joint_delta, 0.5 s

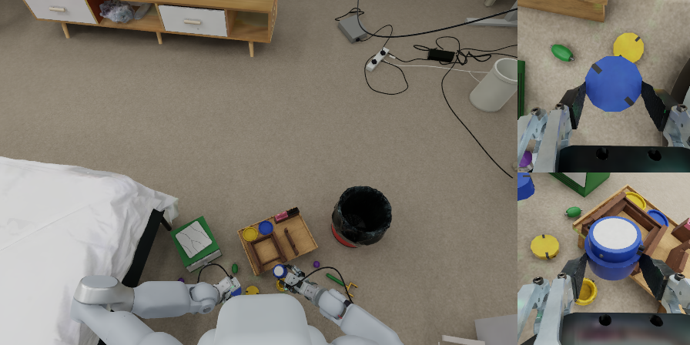R joints -73 38 -8 110 7 -13 -6, 332 -95 183, 54 55 -64, 82 -51 25, 60. L joints -2 -37 91 -114 -67 27 -24, 270 119 133, 21 -29 -93, -84 -54 -2, 62. Camera 46 -5 1562, 50 0 -87, -3 -100 -1

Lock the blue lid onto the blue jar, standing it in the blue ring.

R520489494497499497468459 L394443543476549520576459
